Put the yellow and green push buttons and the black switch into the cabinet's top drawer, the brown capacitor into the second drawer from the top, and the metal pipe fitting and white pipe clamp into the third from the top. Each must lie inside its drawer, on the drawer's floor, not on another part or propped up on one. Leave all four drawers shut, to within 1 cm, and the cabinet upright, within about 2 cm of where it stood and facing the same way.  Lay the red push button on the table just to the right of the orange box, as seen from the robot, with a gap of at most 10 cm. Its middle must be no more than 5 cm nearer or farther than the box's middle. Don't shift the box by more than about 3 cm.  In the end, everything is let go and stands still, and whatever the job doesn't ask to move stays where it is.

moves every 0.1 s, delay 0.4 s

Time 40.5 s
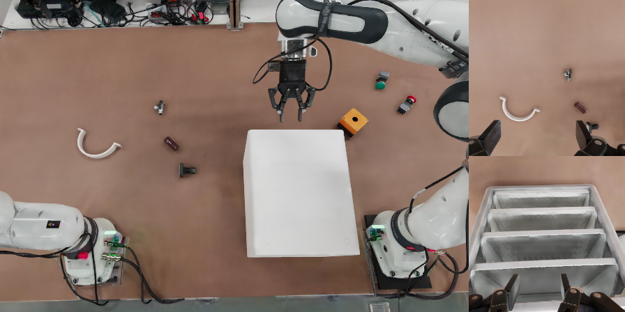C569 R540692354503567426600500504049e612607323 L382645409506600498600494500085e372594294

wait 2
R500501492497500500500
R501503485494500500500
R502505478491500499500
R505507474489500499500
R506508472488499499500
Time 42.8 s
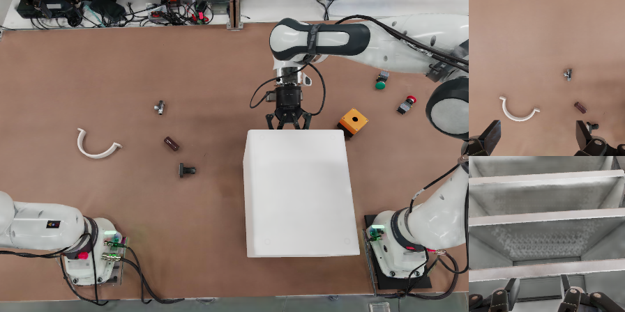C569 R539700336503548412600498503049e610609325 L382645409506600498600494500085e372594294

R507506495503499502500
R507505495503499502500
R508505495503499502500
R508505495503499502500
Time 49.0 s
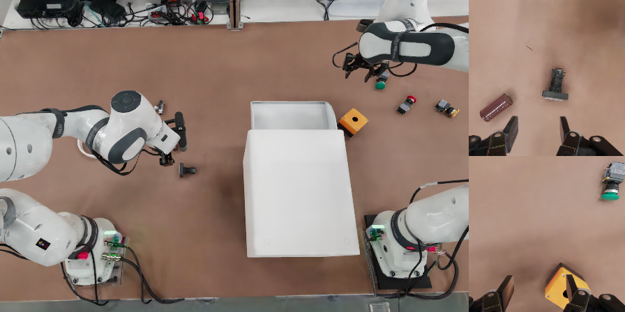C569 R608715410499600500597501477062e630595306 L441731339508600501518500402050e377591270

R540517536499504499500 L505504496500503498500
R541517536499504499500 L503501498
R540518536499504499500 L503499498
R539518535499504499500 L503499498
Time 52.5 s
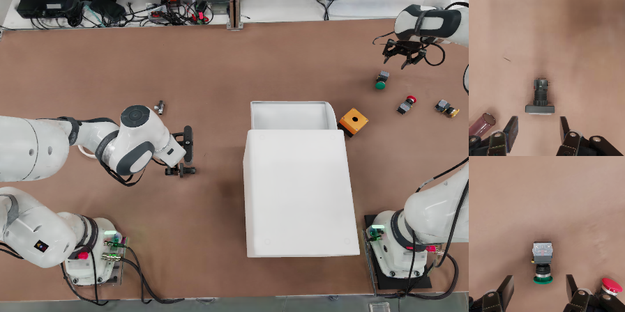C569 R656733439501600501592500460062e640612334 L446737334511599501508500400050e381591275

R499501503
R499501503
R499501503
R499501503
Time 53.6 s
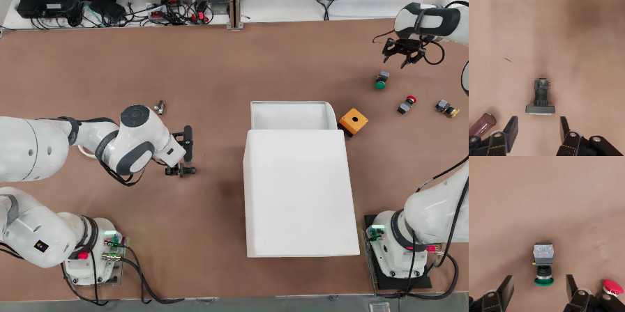C569 R656733440500600500592500460062e640613335 L446737334511599501508500400050e380591275

hold
R501513500 L504514500
R502527500 L508528501500501500500
R503538501 L512538501500502500500
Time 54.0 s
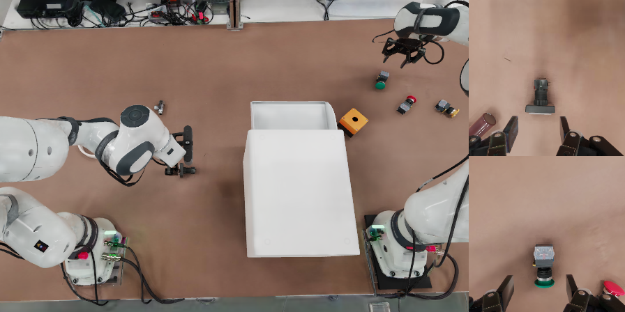C569 R656734441500600499592500460062e640614336 L446737334511599501508500400050e381591275

R503535503 L512538501
R502533504 L513540502498502502500
R501526505 L513537503
R501520506 L515532505
R501517506 L514529507
R501514505 L513526507
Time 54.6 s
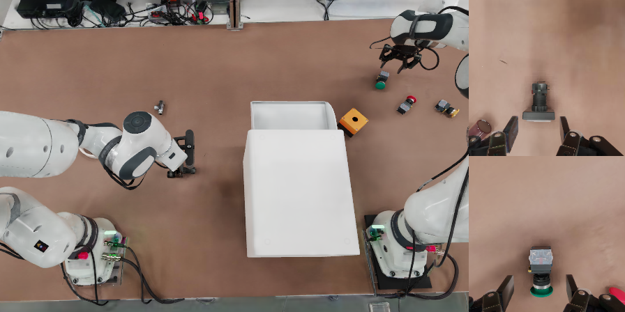C569 R657743440500600498591499460062e641617339 L447743333512599502506501400050e384592280

R501512505 L511523507499499500500
R500511505 L511521506
R500510505 L510520504
R499510505 L510520504
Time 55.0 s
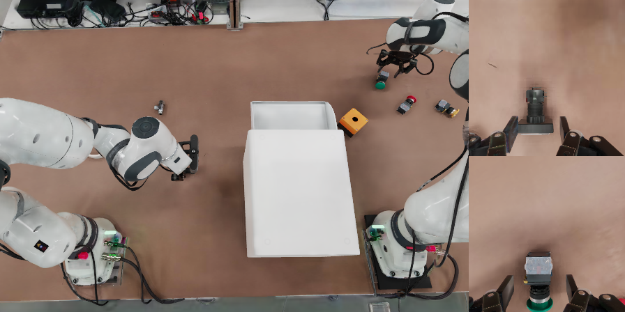C569 R657750440500600498591499460062e641620342 L448750333511599501504501400050e389594288

R499510505 L510520504
R499507504 L509518503
R499505504 L508516503
R499502504 L508513504
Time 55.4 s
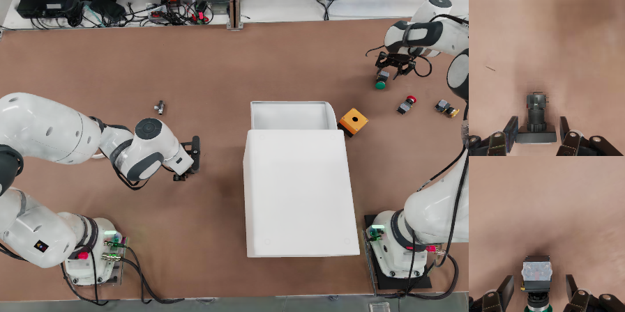C569 R658753441500600498591499460062e641622344 L450753334511599501503501400050e392596292

R499501504 L507511504
R499501504 L506510503
R499501503 L504509501
R499501503 L504509501
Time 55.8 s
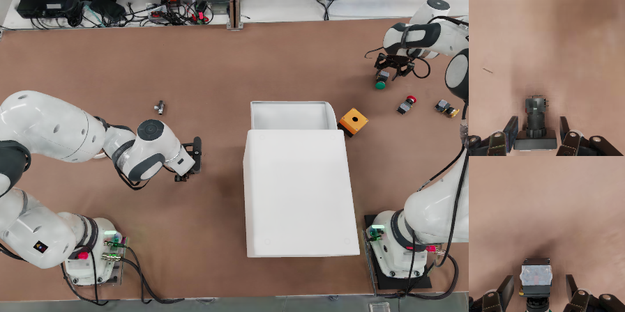C569 R658755441500600498591499460062e641623344 L450755334511599501503500400050e393597295

R499501502 L503508501
R498501502 L503508501
R498501502 L503508500
R498501502 L503508500
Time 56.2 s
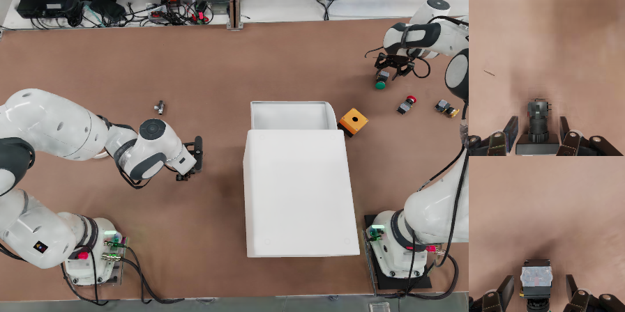C569 R658754441500600498591499460062e641623344 L451756334511599501504500400050e394597296

R498501502 L503508500
R498501502 L503508500
R498501501 L503508500
L503508501
L503506501
L502503501
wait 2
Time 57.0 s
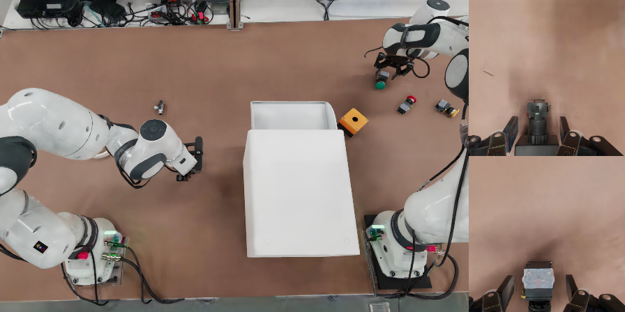C569 R657755442500600499592500460062e641623345 L451757334511599501504500400050e395598297

hold
hold
hold
hold
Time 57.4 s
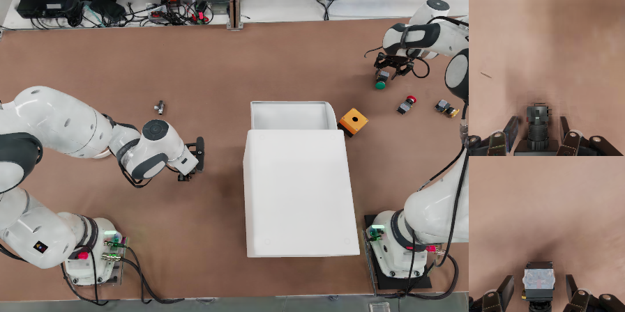C569 R657755442500600500592500460062e641623345 L452758334511599500505500400050e396599298

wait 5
R500499499501499500460 L499499500500501500460
R500499499501499500460 L499499500500501500460
R500499499500500500460 L499499500500501500460
R500498498500500500460 L499499500500501500466
R500498499500500500464 L499499500500501500477
R500498499500500500464 L499499500500501500477
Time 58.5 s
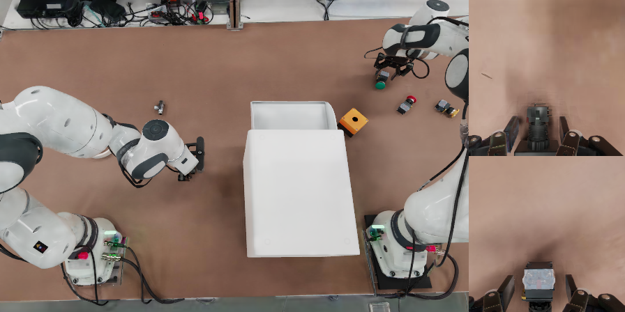C569 R657755442500600500592500460061e641623345 L452758335511599500505500400049e396599298

R500498499500500500464 L499499500500501500477
R500498499
R500498499
R500498499
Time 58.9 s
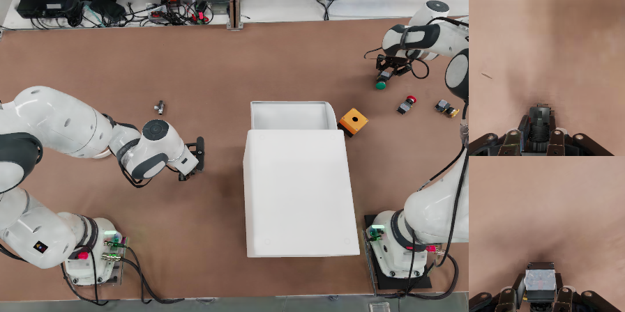C569 R657755442500600500592500460036e641623345 L452758335511599500505500400023e396599298

R500498499
R500498499
R500498498
R500498498
R500498498
R500498499
R500498499
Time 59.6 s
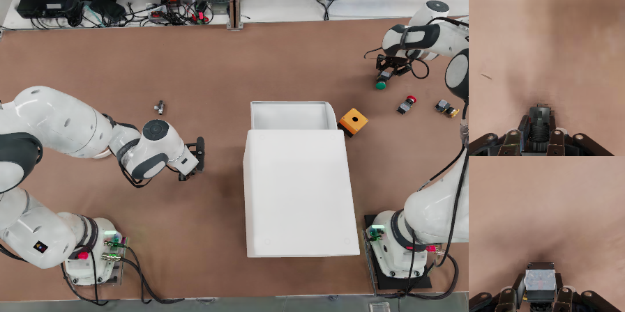C569 R657755442500600500592500460036e641623345 L452758335511599500504500400023e396599298

R500498499
R500498499
R500498499
R500498499
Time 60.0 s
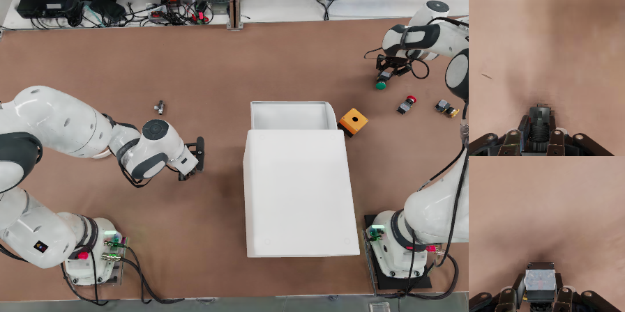C569 R657755442500600500592500460036e641623344 L452758335511599500504500400023e396599298

R500498499
hold
hold
hold
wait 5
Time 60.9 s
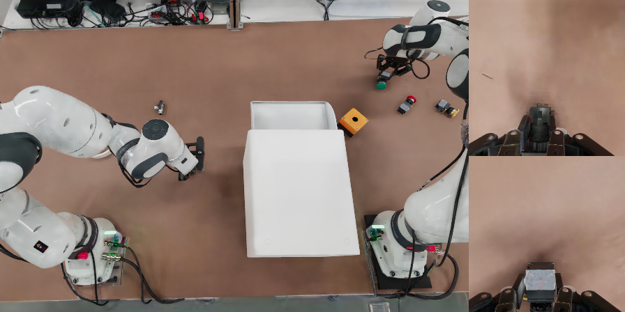C569 R657755442500600500592500460036e641623344 L452758335511599500504500400023e395598298

R500479501
R500458501
R493441495499499500490
R486431488
R473436477499496499490
R463447467499495499490
R459461462498494498490
R461471461498495497490
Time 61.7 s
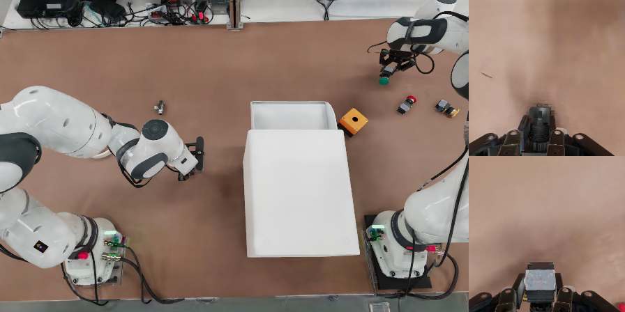C569 R657745442499600501592501460036e641618340 L452758335511599500504500400023e395598298

R468477466498496497490
R472479469498497497490
R473478470498498497490
R474477472499498496490
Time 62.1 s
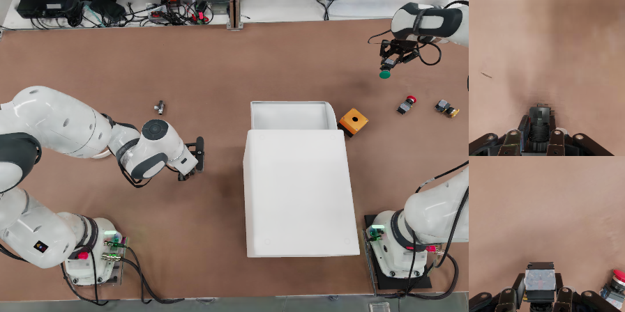C569 R646728436498600502594503465036e638607329 L452758335511599500504500400023e395598298

R473475472499498496490
R471473472499498496490
R472474473499498497490
R472473473499498497490
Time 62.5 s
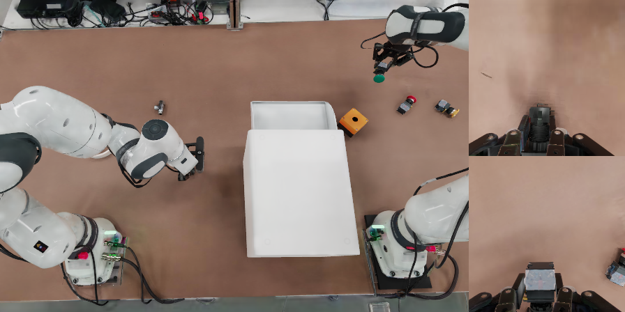C569 R637723428497600501595503470036e635602321 L452758335511599500504500400023e395598298

R473473473500498496490
R474474474500498496490
R473474473500498496490
R472473473500498497490
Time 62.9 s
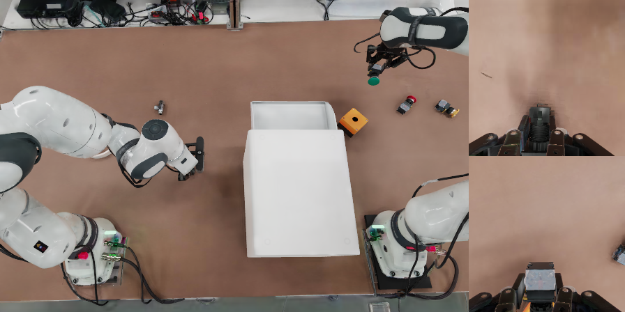C569 R625715419497600500597503475036e633597312 L452758335511599500504500400023e395598298

R474474475500498497490
R473473475500498497490
R472472475500498497490
R472473476500499497490
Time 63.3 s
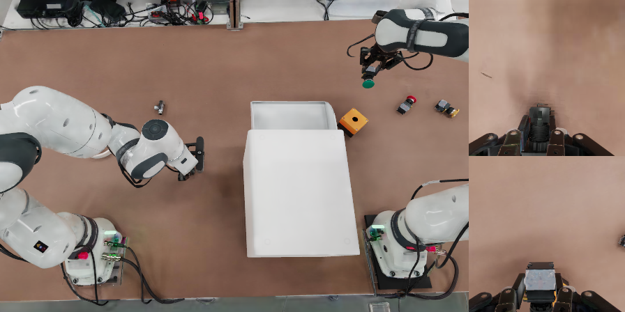C569 R616709411497600500598503480036e632594303 L452758335511599500504500400023e395598298

R471472476500499497490
R470472476500499498490
R471473477500499498490
R470472476501499499490
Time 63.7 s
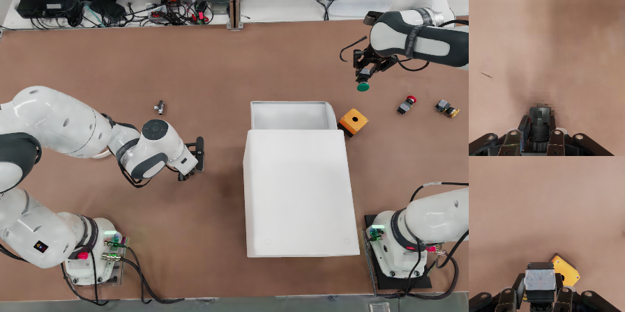C569 R607702404498600500599502485036e631592295 L452758335511599500504500400023e395598298

R469472476501499499490
R469472476500499499490
R467472475500499500490
R466471475500499500490
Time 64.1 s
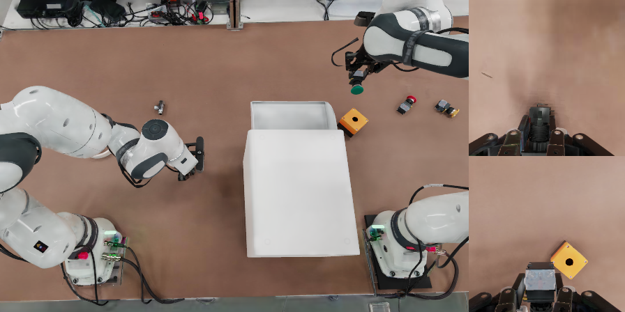C569 R597695396500600500599500489036e630591287 L452758335511599500504500400023e395598298

R467472477500499501490
R466472476500499501490
R464471476500499501490
R465472478
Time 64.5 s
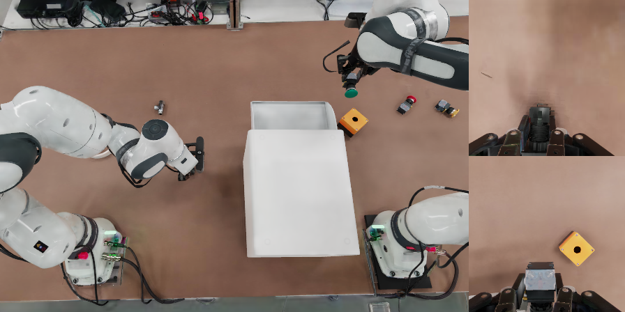C569 R588688388501600500600499494036e630590281 L452758335511599500504500400023e395598298

R463473477500500501490
R461474477499499501490
R462476477499499501490
R461486477499499501490
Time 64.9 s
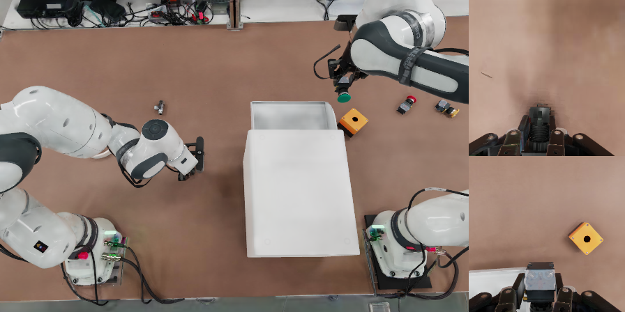C569 R579683380501600501600499499036e631590275 L452758335511599500504500400023e395598298

R460495477500499501490
R465500480
R475514487
R484526495
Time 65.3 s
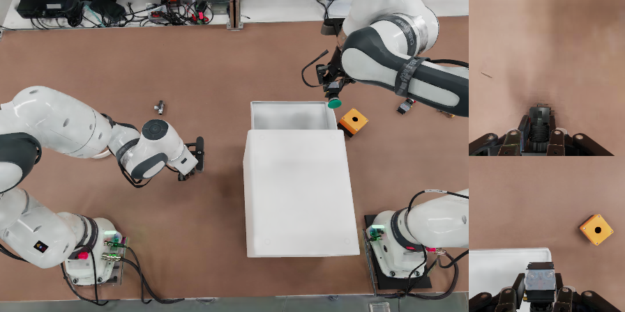C569 R569678372501600501600499503036e631591272 L452758335511599500504500400023e395598298

R491534500499503502490
R493528502499503502490
R491524504499503502490
R489520505499502502490
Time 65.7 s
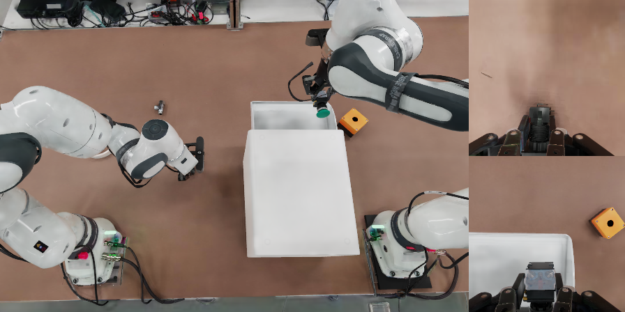C569 R560680365502600501600498506036e630591271 L452758335511599500504500400023e395598298

R488518505
R488516505
R488513505
R489511506500503501490
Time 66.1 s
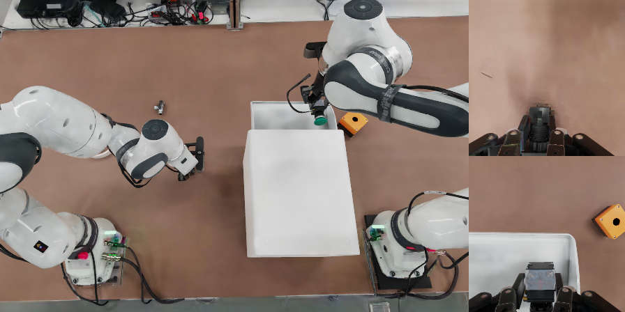C569 R561689364502600501600498506036e630591271 L452758335511599500504500400023e395598298

R489509506500503501490
R489508506500503501490
R490508506
R490507506
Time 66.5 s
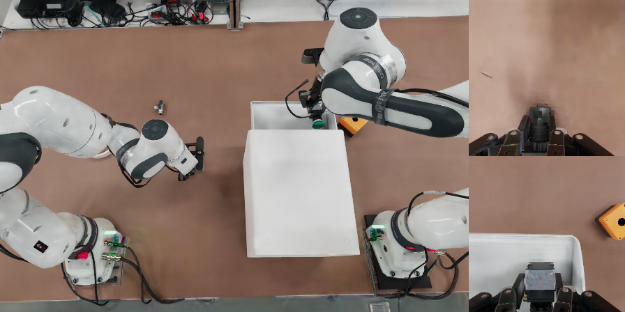C569 R561695364501600500600499506036e629591273 L452758335511599500504500400023e395598298

R490505507
R490502507
R490500507
R490499507
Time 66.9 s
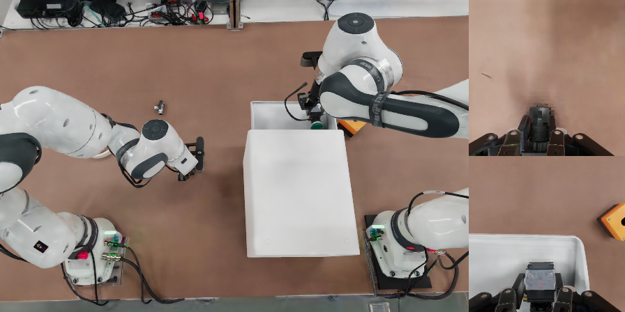C569 R561698364501600500600499506036e628591274 L452758334511599500504500400023e395598298

R490499507
R490499507
R491499506
R492498505
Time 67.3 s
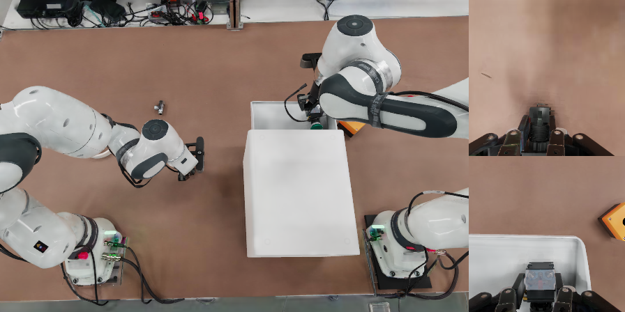C569 R561699364501600500600499506036e628590275 L452758334511599500504500400023e395598298

R495498504
R498498504
R499498503
R500498503
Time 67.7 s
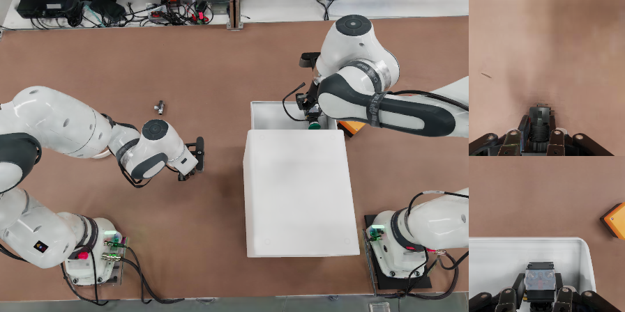C569 R559699365500600501600500504036e628590276 L452758334511599500504500400023e395598298

R500498503
R500498503
R500498503
R500498503
R500499502
hold
R502500501
R503499501
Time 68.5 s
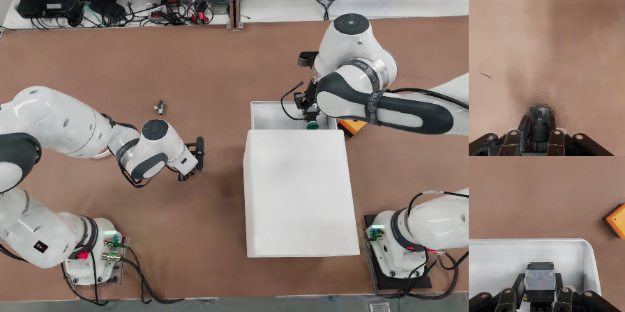C569 R558699365500600500600500504036e628590277 L452758334511599500504500400023e395598298

R503499501
R502499500
hold
hold
hold
